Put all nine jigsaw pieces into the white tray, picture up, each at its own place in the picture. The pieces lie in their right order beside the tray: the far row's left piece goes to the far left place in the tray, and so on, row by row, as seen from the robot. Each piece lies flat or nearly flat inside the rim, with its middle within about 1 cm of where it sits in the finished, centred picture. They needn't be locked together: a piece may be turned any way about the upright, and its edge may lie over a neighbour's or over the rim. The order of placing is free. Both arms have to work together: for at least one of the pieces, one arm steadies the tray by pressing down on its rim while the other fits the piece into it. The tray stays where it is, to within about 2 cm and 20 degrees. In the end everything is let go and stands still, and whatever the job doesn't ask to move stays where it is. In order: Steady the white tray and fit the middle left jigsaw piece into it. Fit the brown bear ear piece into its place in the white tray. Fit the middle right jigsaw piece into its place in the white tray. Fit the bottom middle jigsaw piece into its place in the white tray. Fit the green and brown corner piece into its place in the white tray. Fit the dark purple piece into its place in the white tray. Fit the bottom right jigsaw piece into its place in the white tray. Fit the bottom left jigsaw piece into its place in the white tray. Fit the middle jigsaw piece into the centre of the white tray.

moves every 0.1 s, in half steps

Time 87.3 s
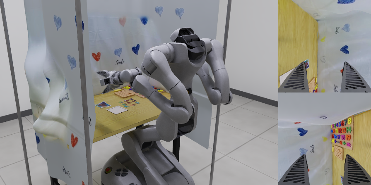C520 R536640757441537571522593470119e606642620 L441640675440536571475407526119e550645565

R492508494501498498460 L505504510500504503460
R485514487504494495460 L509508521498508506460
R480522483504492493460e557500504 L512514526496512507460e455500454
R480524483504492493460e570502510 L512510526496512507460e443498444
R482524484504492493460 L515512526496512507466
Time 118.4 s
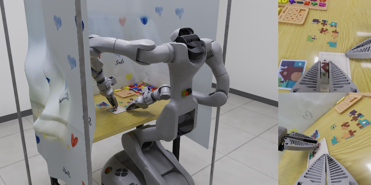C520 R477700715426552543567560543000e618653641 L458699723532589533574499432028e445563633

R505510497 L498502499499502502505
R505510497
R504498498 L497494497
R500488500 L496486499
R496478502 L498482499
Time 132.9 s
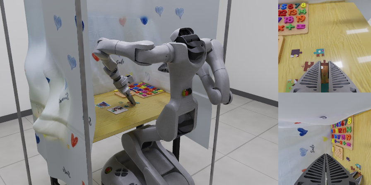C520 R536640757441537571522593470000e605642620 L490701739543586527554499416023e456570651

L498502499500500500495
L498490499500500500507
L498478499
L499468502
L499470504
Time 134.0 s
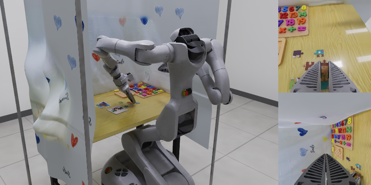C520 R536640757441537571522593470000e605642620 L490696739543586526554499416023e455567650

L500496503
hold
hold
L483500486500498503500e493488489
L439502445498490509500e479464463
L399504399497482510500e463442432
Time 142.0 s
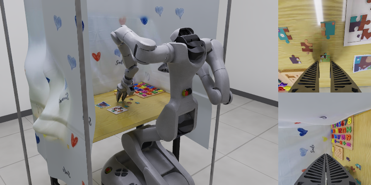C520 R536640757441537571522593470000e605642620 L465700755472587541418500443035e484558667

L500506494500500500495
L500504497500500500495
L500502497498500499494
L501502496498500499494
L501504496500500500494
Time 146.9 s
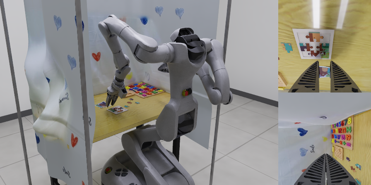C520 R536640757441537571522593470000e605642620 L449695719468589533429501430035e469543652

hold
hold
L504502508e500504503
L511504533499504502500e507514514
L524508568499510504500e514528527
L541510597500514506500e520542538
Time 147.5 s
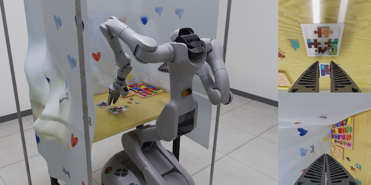C520 R536640757441537571522593470000e605642620 L453695729468588534426500432035e471546656

L558512614503516505500e526554543
L571512620503514505500e532562546
L582510619502512504500e538566545
L586508609502510501500e540568542
L583508594500506500500e538566535
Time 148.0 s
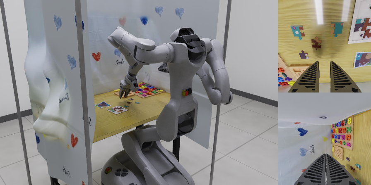C520 R536640757441537571522593470000e605642620 L472694759469586540420500440035e479560666

L574508573e538560529
L561510552500500497500e533550523
L545510533e525538514
L524508518e516524509
L510506506e507512504
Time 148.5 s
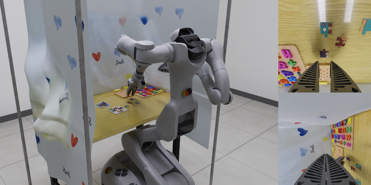C520 R536640757441537571522593470000e605642620 L483695770471587540420501440035e485569670

hold
hold
hold
hold
hold
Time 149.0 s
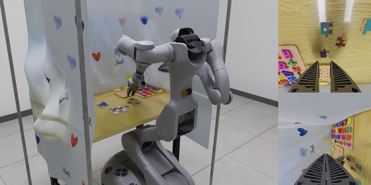C520 R536640757441537571522593470000e605642620 L483695770470587540420501440035e486570670

hold
L500508500500498500500
L499514502
L499518502
L497518500
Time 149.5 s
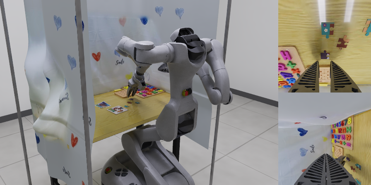C520 R536640757441537571522593470000e605642620 L484698770470587540421501439035e486572671

L498516499
L498514499
L498510499
L498508499e491514498
L498506499e488514498
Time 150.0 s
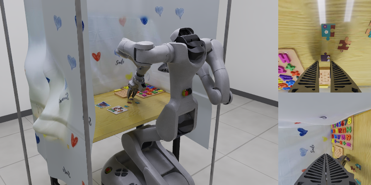C520 R536640757441537571522593470000e605642620 L484700770470586540420501439035e486574671

L499510492
L501508493498498499495
L498502499500498500495
L498502499500500500494
L501502498500500500494
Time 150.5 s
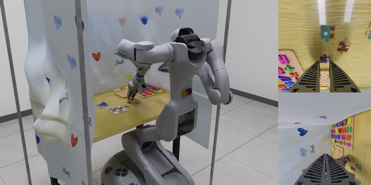C520 R536640757441537571522593470000e605642620 L484701770470587540421500439029e485575670

L500502497500500500494
L498502499500498500494
L498502499500500500494
L498502499500500500494
L498502499500500500495
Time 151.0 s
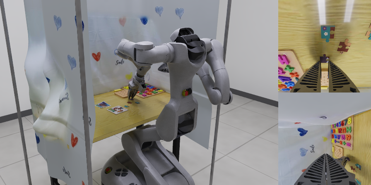C520 R536640757441537571522593470000e605642620 L484701770470587540421500439023e485575670

L498502499500500500495
L498490499500500500507
L500478497
L497468500
L500472503
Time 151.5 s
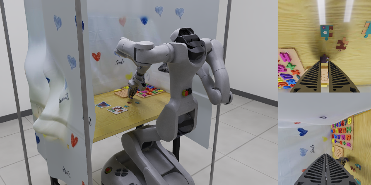C520 R536640757441537571522593470000e605642620 L484697769470586540421500439023e484573670

L499486502
L502494501
hold
hold
hold
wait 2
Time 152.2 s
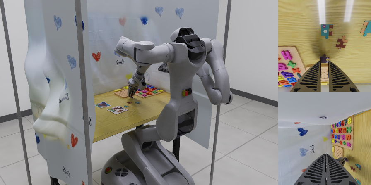C520 R536640757441537571522593470000e605642620 L484696769470587540421500439023e483571670

hold
L494500495e496496499
L477500478498500499500e484482491
L454502453496500499500e467464483
L433496430494498498500e455448473
L424494407493494496500e447436463
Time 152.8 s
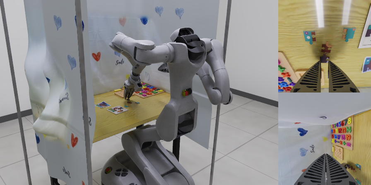C520 R536640757441537571522593470000e605642620 L475697757472589536421499439023e477564666

L420490390493492496500e447432455
L429490382492490494500e450432450
L444488390495486490500e458438451
L460488411496488492500e468450457
L476488445498492496500e482470472
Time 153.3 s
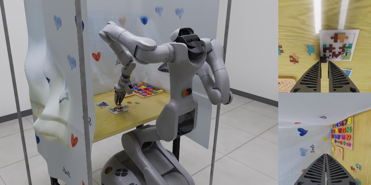C520 R536640757441537571522593470000e605642620 L462696730475593527426500432023e467550655

L488492480e492486488
L494498498
hold
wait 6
L501506498500500500490
L501510498
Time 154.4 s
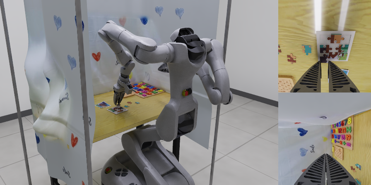C520 R536640757441537571522593470000e605642620 L461696729475593527427500431022e466549654

L501510498
L500510500
L502510501500500500490
L502508501
L502504501502500501514
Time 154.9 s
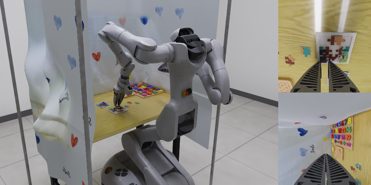C520 R536640757441537571522593470000e605642620 L461698728475593527428501430024e466551655

L502502501502500501509
L503502500500502500505
hold
L503490500499502502506
L500480500500500500506
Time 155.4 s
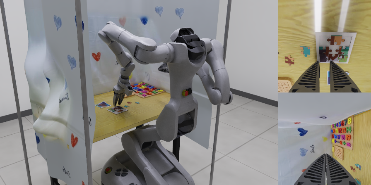C520 R536640757441537571522593470000e605642620 L461698728474593527428500431034e466550655

L502484501
L503492503
L506496500
L504498501
L504498501
L504498501
hold
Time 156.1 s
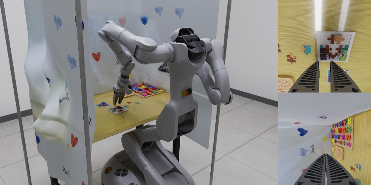C520 R536640757441537571522593470000e605642620 L461696728475593527428501430035e467550655

hold
hold
L513500516502504504500e511506512
L553502555505510510500e534522537
L607504596511514515500e563544561
L655506605514516514500e581558568
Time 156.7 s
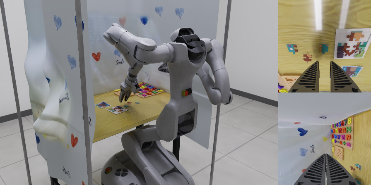C520 R536640757441537571522593470000e605642620 L476695742470589534424499435035e474554661

L669508585512514508500e581558559
L628508550509510502500e558540536
L557506519504506501500e527520515
L515504504
L499500504
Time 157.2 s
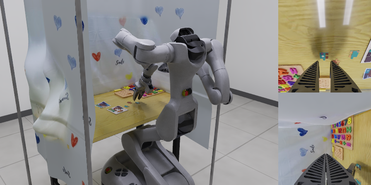C520 R536640757441537571522593470000e605642620 L496696750470587539420500439035e484561668

L499498504
L499498504
L499500504
L500500503
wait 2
L500506500
L502512501
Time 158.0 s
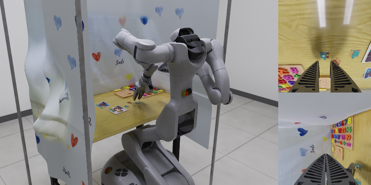C520 R536640757441537571522593470000e605642620 L496696751470587540420501440035e484561668

L499516502
L500516500
L500514500
L500512500
L500510500
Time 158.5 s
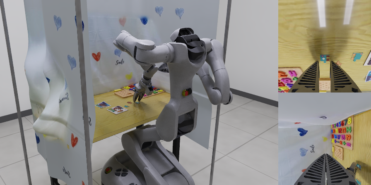C520 R536640757441537571522593470000e605642620 L496700751470587540420501440035e485564669

L501508498e490512499
L501506496e488512498
L504508493
L504504495500500500495
L503502497500500500495
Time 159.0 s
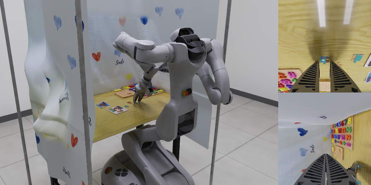C520 R536640757441537571522593470000e605642620 L496701751470586540420500439033e484566669

L503502497498500499494
L503502497498500499494
L503502497498500499494
L501502498500500500494
L501502498500500500494
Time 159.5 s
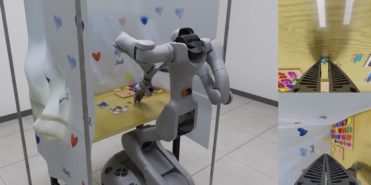C520 R536640757441537571522593470000e605642620 L496701751470586540420500439023e484566669

L501502498500500500494
L501502498500500500494
L501502498500500500495
L501502498498500499495
L501490498498500499507
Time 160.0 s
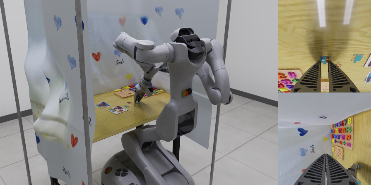C520 R536640757441537571522593470000e605642620 L496700750470587540420500439023e484565669

L501478498
L500468500
L497474500
L497488500
L498496499
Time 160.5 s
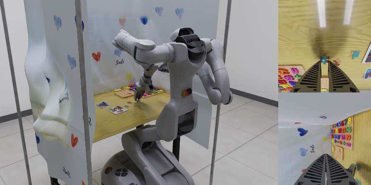C520 R536640757441537571522593470000e605642620 L497696750470587540420501440023e482562667

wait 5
L482500487e488494495
L441502452499496502500e461482480
L396502412497492503500e433470459
L384496383497488500500e416462442
L400490373498486496500e415460430
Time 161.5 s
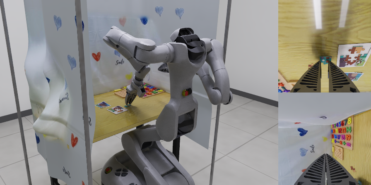C520 R536640757441537571522593470000e605642620 L479697729468588535424498435023e470556660

L434488389500488494500e429466432
L466488429502492494500e455478451
L485490474e480490478
L493494499
L496498505
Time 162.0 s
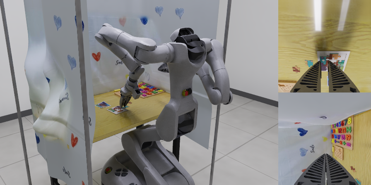C520 R536640757441537571522593470000e605642620 L472696716470589533427501431023e461552651

L498498506
L497500503
L497500503
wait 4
L500504500500500500490
L500508500
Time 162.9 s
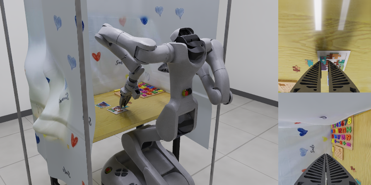C520 R536640757441537571522593470000e605642620 L472696717470589534427501432022e461553651

L499510502
L500510503
L502512501
L500510500
L500506500499500502514
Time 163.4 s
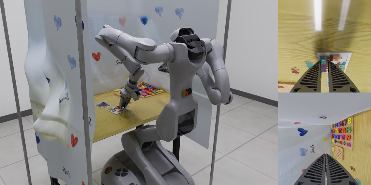C520 R536640757441537571522593470000e605642620 L472698717469589534427501432024e461554652

L499502502500500500509
L500500500500498500505
hold
L501490498498500499506
L502480501498500499506
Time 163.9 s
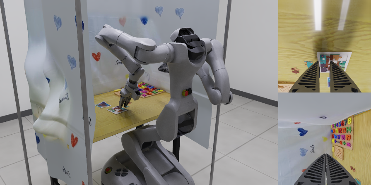C520 R536640757441537571522593470000e605642620 L472697717469589533427501432034e462554652

L500484500
L501494498
L501500496
hold
hold
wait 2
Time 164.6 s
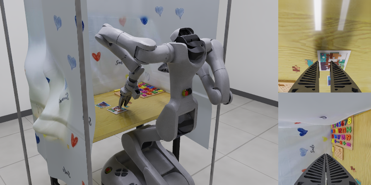C520 R536640757441537571522593470000e605642620 L472696717469589533427501431035e462553652

L508500522502504501500e505508507
L520500569505510504500e513526522
L530500607508516506500e520542532
L527506586506514505500e516540527
L514510533500506503500e508522515
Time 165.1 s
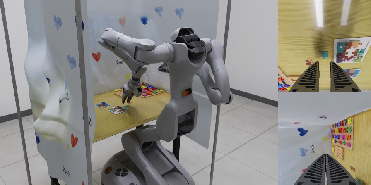C520 R536640757441537571522593470000e605642620 L476695734469587539422501437035e464558656

L505506507
hold
hold
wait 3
L500506500
L501512498
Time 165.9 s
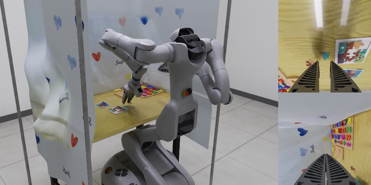C520 R536640757441537571522593470000e605642620 L477697734469587539422500438035e465560657

L500516500
L497516500
L497512500
L497510500
L497510500
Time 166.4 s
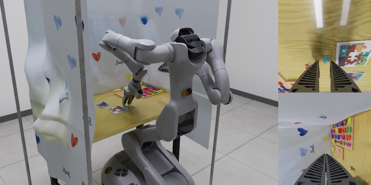C520 R536640757441537571522593470000e605642620 L477700734469587539422500438035e465562658

L498508499
L500506497
L501506496
L500506497502498501495
L498504499502498501495
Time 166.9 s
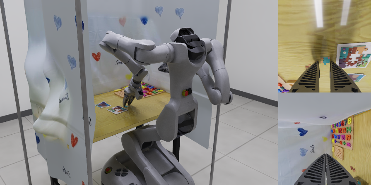C520 R536640757441537571522593470000e605642620 L478700734469587539422500437033e465563658

L498504499500500500494
L497502497500500500494
L497502497500500500495
L498500496500500500494
L500500497500500500494
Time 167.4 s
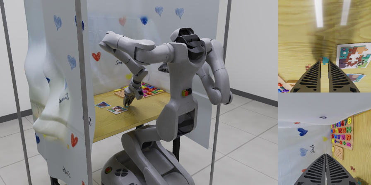C520 R536640757441537571522593470000e605642620 L478701733469587539422500437023e465563658

L497500497500500500494
L496500499500500500494
L497500500500500500495
L498500499500500500495
L498488499500500500507
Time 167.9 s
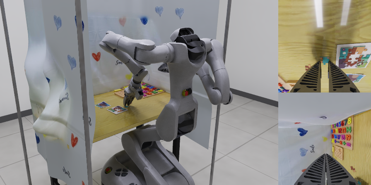C520 R536640757441537571522593470000e605642620 L478700733469587539422500437023e465563658

L498476499
L500470500
L502476501
L500488500
L501496498
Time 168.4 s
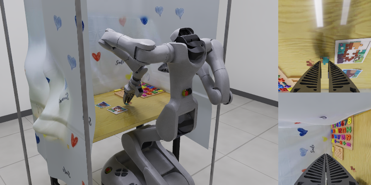C520 R536640757441537571522593470000e605642620 L477696733469586540422500438023e464559656

hold
hold
L470500467497496500500e486486483
L413502395496492499500e457460445
L387500339494486495500e439440411
L424486370498486493500e450448416
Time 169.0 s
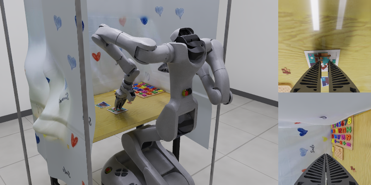C520 R536640757441537571522593470000e605642620 L463698710469589533426499433023e457552646

L472482453502492494500e478474458
L494488498
L497496503
hold
hold
L500506500500500500490
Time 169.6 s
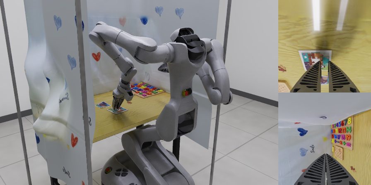C520 R536640757441537571522593470000e605642620 L460696707470589533427501432023e454549642

L500510500
L500512500
L499512502
L499512502
L499508502
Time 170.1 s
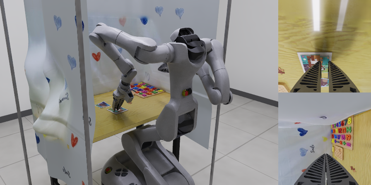C520 R536640757441537571522593470000e605642620 L461698706470590533427501431022e455551643

L500504503502502501514
L499502504502502501509
L500502503502500501505
L499500502
L500488500500500500506
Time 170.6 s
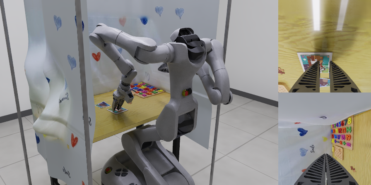C520 R536640757441537571522593470000e605642620 L461698707470589533427501431032e455551643

L500476500500500500506
L499480502
L500492500
hold
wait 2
L501500511499502502500e503502505
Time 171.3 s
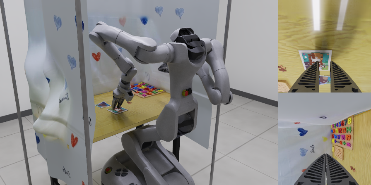C520 R536640757441537571522593470000e605642620 L460695707469589534427501432036e455550643

L508502543500508503500e510512519
L520508582502514504500e519524537
L532510614503518505500e525538550
L548510629503520505500e533546557
L562510631502520504500e536552557
